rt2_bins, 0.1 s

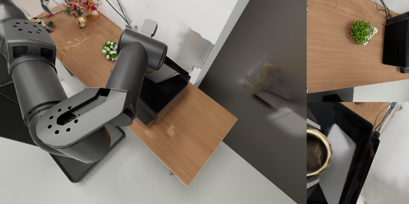R 344 -331 296, 46 20 -86, 39 -92 0, 76. L 285 289 258, 5 -59 -81, -100 -9 0, 107. Camera 12 -648 863, 33 27 -90, 69 -72 4

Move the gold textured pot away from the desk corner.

0 129 135 128 127 127 129 97 128 128 128 128 128 128 0
